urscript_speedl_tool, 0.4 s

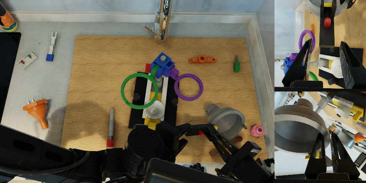R 200 551 81, -42 47 77, -53 57 -63, 8. L 107 495 87, 73 47 49, -6 76 -64, 36. Camera 706, 0 93 36, 100 0 0

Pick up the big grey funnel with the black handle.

speedl(in_tool([0.000, 0.000, 0.000, 0.00, 0.00, 0.00]), a=5) # right
rq_move(255) # right
speedl(in_tool([-0.003, 0.002, 0.029, 0.00, 0.00, 0.00]), a=5) # left
rq_move(154) # left
